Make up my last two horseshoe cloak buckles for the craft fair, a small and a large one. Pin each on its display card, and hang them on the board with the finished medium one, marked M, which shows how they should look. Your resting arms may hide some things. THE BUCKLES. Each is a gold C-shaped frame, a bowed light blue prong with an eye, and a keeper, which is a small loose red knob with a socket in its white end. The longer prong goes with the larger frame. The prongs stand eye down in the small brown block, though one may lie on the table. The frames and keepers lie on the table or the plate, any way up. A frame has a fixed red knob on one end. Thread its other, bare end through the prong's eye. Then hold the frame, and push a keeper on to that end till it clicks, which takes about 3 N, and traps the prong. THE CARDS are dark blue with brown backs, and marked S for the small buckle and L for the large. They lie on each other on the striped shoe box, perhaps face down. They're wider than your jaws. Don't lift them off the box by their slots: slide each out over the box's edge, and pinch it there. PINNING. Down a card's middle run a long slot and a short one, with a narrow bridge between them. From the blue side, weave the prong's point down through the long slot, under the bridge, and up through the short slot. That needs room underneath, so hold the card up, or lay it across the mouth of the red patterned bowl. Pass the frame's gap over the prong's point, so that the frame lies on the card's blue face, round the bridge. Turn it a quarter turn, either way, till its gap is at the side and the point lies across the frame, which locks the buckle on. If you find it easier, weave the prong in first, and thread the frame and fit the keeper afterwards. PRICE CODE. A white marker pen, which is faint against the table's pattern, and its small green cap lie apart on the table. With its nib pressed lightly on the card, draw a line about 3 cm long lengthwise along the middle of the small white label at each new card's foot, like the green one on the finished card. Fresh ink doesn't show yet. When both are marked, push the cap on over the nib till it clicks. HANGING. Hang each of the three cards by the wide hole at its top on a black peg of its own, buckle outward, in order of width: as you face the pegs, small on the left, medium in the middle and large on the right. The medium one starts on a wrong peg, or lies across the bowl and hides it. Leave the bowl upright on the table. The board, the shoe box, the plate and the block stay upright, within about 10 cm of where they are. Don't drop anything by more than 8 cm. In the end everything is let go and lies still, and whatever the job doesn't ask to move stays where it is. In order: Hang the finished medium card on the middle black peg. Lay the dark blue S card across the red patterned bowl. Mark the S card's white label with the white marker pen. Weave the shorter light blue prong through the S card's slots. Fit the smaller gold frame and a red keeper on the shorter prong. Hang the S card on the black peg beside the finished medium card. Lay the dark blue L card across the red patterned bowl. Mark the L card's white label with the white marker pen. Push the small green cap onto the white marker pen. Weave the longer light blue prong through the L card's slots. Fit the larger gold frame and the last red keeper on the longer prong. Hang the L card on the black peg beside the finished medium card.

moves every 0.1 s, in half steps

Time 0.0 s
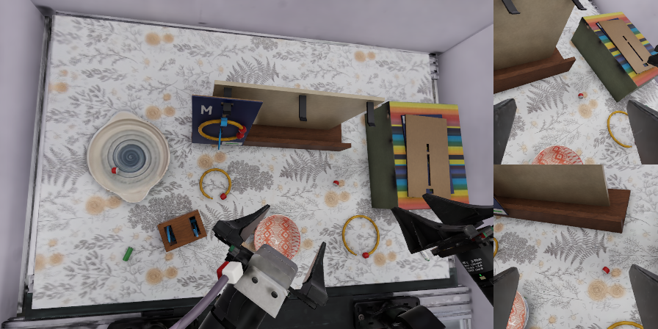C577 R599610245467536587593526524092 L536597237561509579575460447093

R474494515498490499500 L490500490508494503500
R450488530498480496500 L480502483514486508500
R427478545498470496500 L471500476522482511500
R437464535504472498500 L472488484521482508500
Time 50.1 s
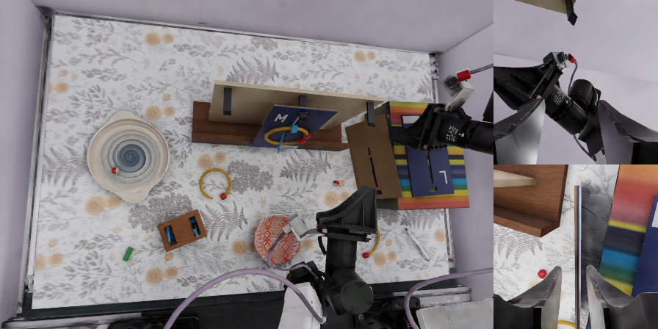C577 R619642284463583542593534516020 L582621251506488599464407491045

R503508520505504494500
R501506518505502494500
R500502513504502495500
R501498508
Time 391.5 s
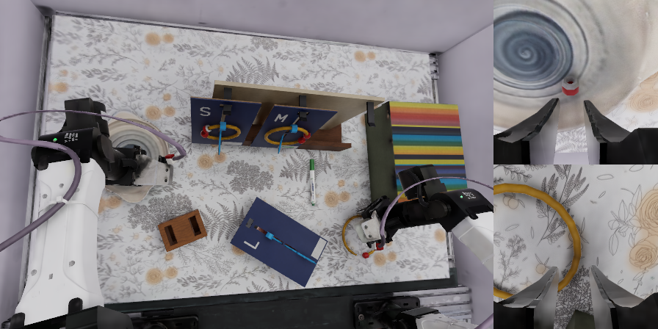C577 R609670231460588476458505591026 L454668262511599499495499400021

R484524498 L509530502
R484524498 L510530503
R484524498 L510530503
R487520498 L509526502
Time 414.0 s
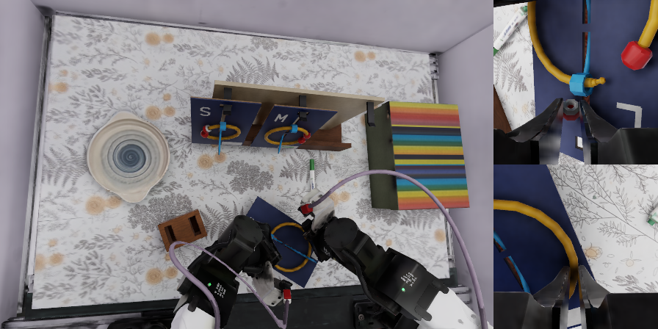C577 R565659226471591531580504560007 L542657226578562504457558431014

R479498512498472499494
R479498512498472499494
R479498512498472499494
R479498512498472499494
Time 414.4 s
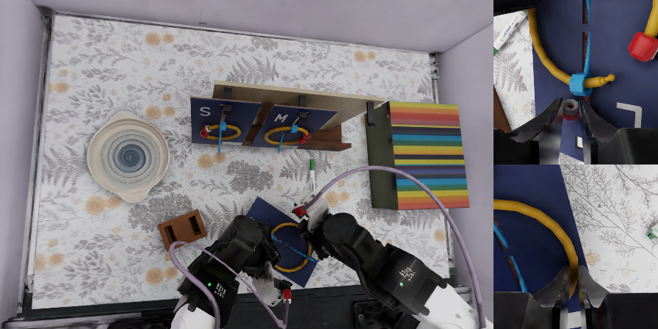C577 R564659227468591528572504570007 L542657226578562504457558431014

R479496512498472499494
R477498511498472499494
R479498512498472499494
R477498511498472499494
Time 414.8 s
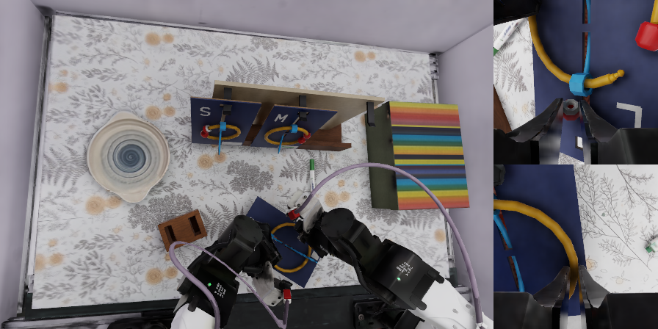C577 R562659228465591524562504578007 L542657226578562504457558431014

R477498511497472500494
R477498511497472500494
R477498511499472502494
R478498509499472502494
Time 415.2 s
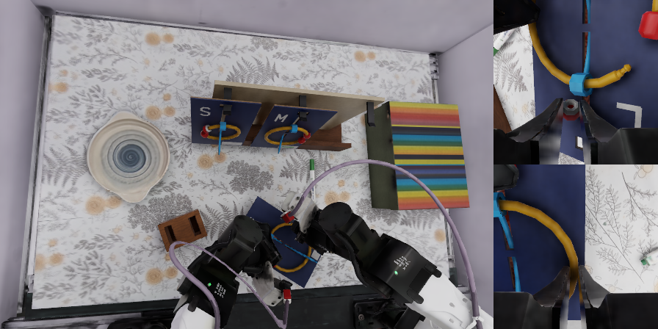C577 R561659229463591519553504585007 L542657226578562504457558431014

R477498508499472502494
R477498508497472500494
R477500508496472502494
R477498508496472502494
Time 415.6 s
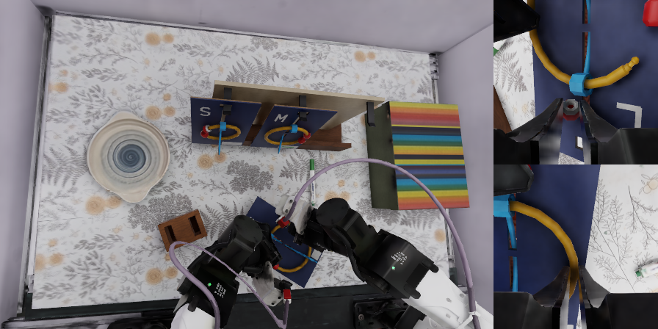C577 R559659229461591515542504591007 L542657226578562504457558431014

R477498508498472503494
R475498507498472503494
R475498504498472503494
R475498504498472503494
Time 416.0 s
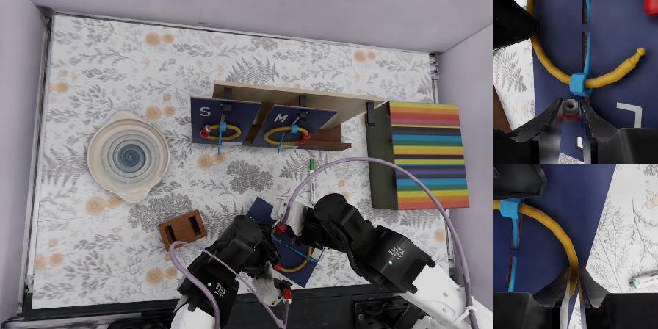C577 R558659230459591510530504595007 L542657226578562504457558431014

R476498505496472502494
R479498505496480502494
R482500504496486502494
R486500502496492502494
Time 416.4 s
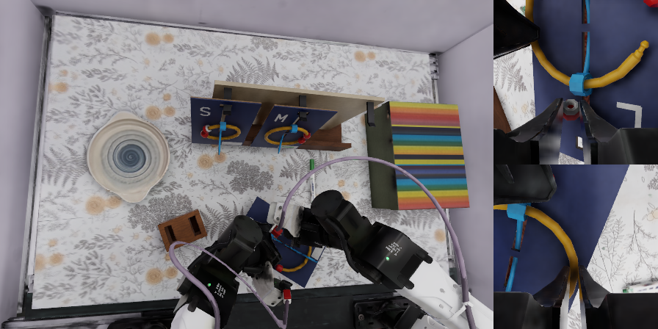C577 R557659230458590506522504597007 L542657226578562504457558431014

R486500502496496502494
R486500502
R488500503
R488500503
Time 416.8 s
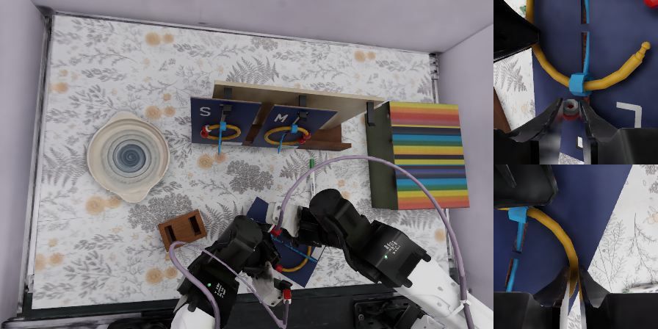C577 R556659230458590505521505598007 L542657226578563504457558431014

R492498501
R494498501
hold
hold
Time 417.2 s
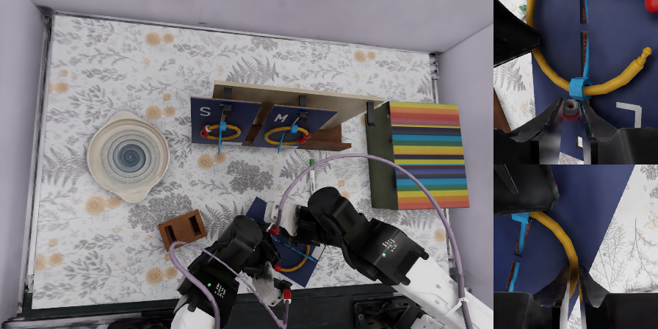C577 R555659230457590504520505598007 L542658226578563504457558430014

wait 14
L502494501
L500492503
L499490502
L499488504
L483470490501498498490
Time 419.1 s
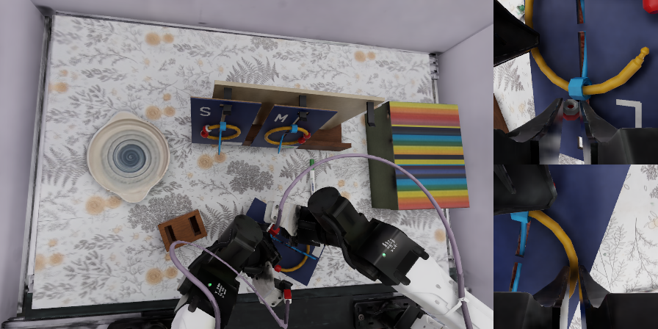C577 R555659230457590504520506598007 L542657226577564503456556430014

L465452479
L465444474494486495490
L476442475489474492490
R499500502500496500494 L492456477480466490490
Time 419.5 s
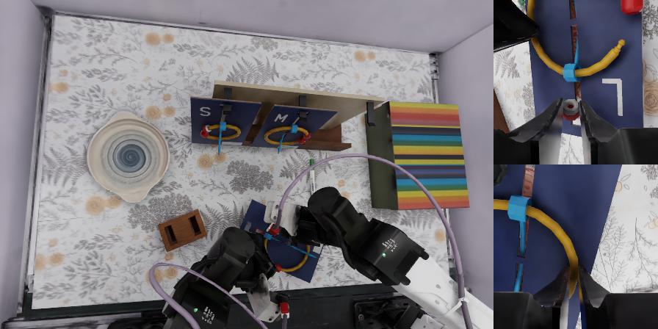C577 R555659230457590504520506598007 L537650221577563505462552423014

R497500500499492502494 L495470479473458490490
R494500501499488502494 L495480484470454490490
R494504501498484503494 L494484485470450490490
R496508499498484503494 L494484488472448491490
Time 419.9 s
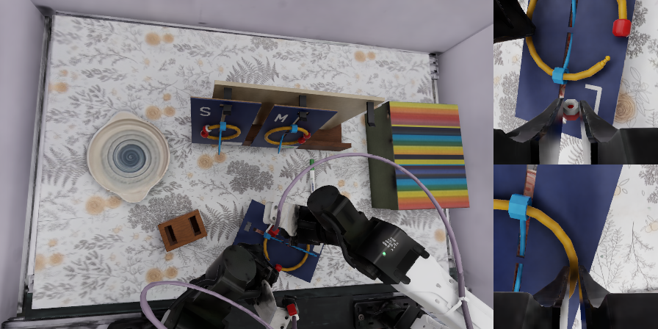C577 R554658231456590503517505598007 L536647216578562510480539410014

R495506496498482503494 L494482491473448490490
R494504495496482505494 L495484494473448490490
R492504497496482505494 L494486495472446487490
R492504497495482504494 L494488495472446487490
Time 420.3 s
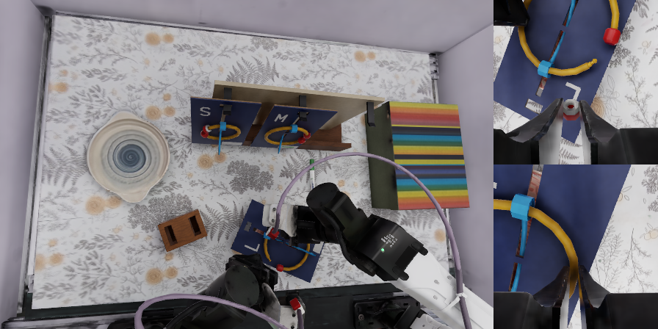C577 R554658231455589500510505599007 L535645212577562516502523403014

R492506497495482504494 L492488497474446485490
R492506494495482504494 L494486501474446485490
R492506494496482505494 L496488502474446485490
R495504494496486505494 L498490503474446485490
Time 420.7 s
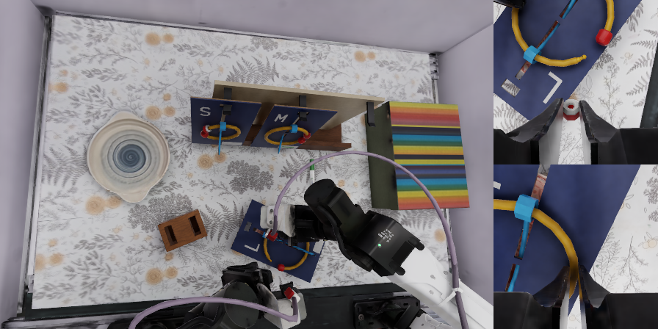C577 R553658232454589496504506600007 L533644209575563523525506403014

R496504495495490504494 L498490503476446485490
R499504494496494502494 L496490505478446483490
R499504494496494502494 L497490508478446483490
R499504494496496502494 L499490512476446482490
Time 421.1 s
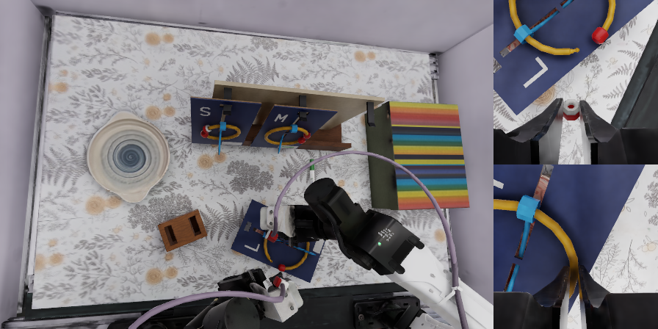C577 R552658231454588495501506600007 L532644206571564530546490412014

R499504494 L500490513476446482490
R501504496 L502492514477446481490
R501504496 L503492512477446481490
L504490515480446480490
